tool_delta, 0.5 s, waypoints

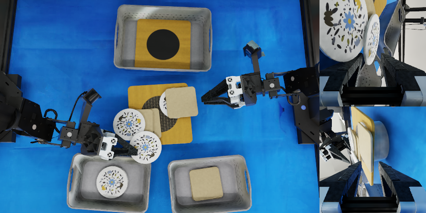R 129 710 175, -93 35 -9, 35 94 2, 26. L -64 710 45, 90 41 -17, 37 -90 -22, 28. Camera 786, 1 98 21, 100 -1 0

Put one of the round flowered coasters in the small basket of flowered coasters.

R500500500500500500501 L501507497500500500472
